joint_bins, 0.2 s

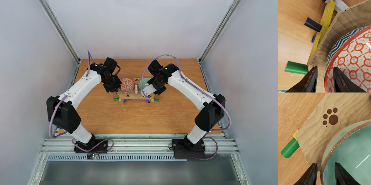R joints 36 99 93 -69 0 -95, 302 -85 190, 20 16 -97, 74 63 26, 23. L joints -23 96 86 -66 10 -54, 318 139 179, 16 -26 -95, 47 -83 30, 22. Camera -107 4 858, 51 0 -86, 0 -100 0

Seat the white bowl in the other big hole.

128 130 152 105 128 128 65 128 127 134 121 128 128 64
